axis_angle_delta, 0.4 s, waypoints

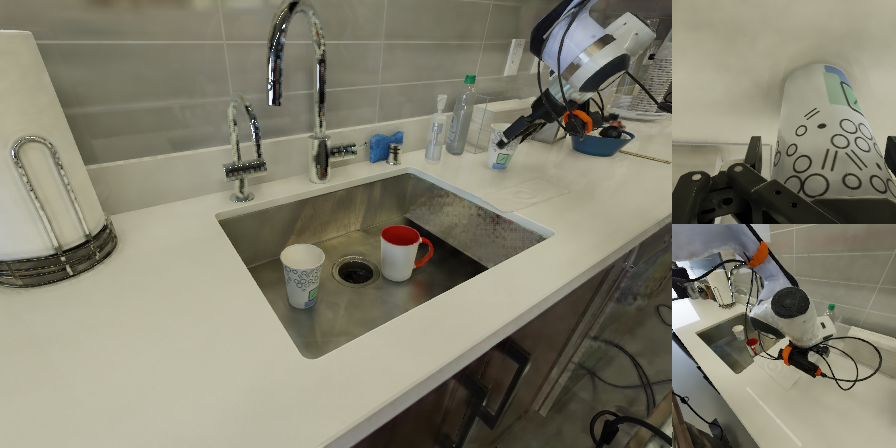R 621 -265 68, 54 5 -84, -9 100 0, 84. Camera 96 600 336, 73 -44 -52, -50 -86 2

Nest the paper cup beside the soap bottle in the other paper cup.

position: -0.2 0.2 0.0; rotation: 0.55 0.83 0.14 0.3; gripper: 8.4
